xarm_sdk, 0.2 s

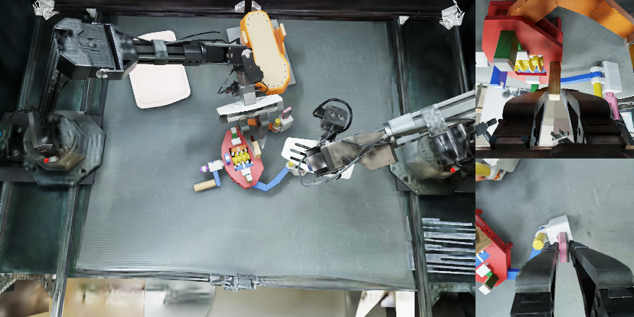R -46 -143 92, 25 1 -97, -31 -95 -9, 10. L -3 -24 81, -69 -18 -70, 30 -95 -5, 14. Camera -284 22 937, 28 0 -96, 2 -100 1
right.set_servo_cartesian([-46.1, -143.4, 92.4, -175.0, -13.5, -19.0])
right.set_gripper_position(117)
left.set_servo_cartesian([-3.5, -23.6, 81.0, -176.0, 45.8, 20.4])
left.set_gripper_position(171)

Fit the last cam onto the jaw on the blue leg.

right.set_servo_cartesian([-47.4, -143.0, 92.3, -174.1, -14.9, -8.8])
right.set_gripper_position(0)
left.set_servo_cartesian([-3.9, -23.4, 81.0, -176.0, 45.8, 20.4])
left.set_gripper_position(0)
